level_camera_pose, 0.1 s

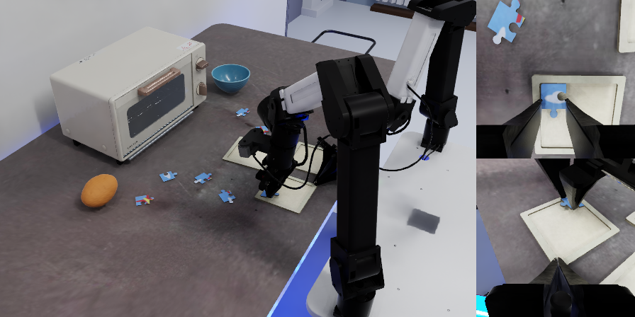R 190 743 886, -72 58 -39, -47 0 88, 0. L 82 736 850, -12 99 6, 47 1 88, 28. Camera 758, 0 61 80, 100 0 0
R547686472428558461453500588000 L521684462488599506547501588028

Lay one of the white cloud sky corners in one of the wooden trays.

R549688472430561462453501588000 L520684462491599505548500588018
